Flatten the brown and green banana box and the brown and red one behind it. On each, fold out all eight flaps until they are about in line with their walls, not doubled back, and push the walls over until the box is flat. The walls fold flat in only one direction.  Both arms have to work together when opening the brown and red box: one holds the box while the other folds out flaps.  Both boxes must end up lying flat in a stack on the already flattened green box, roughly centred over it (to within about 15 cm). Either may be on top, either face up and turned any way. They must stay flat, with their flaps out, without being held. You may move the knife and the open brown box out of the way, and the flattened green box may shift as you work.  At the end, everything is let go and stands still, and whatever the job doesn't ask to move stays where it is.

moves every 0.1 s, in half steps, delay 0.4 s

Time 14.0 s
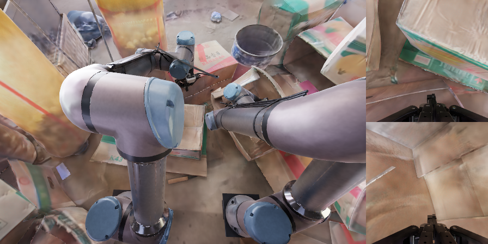C565 R611687357575565512434575504001 L502682386502600496404500472001

R544490520 L482500519
R544488520 L480500520
R540488518 L480500520
R500500500 L500500500
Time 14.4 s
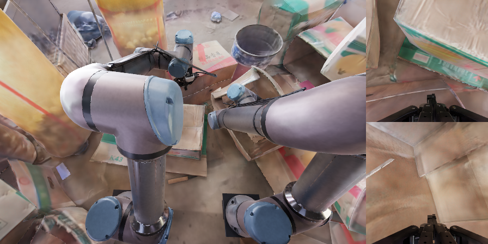C565 R616688358575565512434575504001 L500683387502600496404500472001

R500500500
R493502498 L506500492
R495502497 L512500484
L512500484
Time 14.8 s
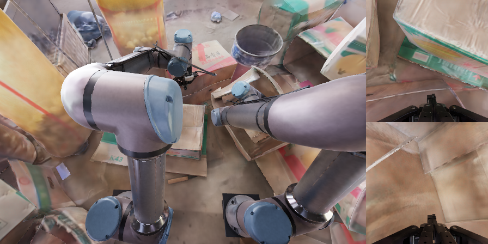C565 R620687360575565512434575504001 L500683388502600495404500472000

L511498485
L505496490
L503496495
L500496497
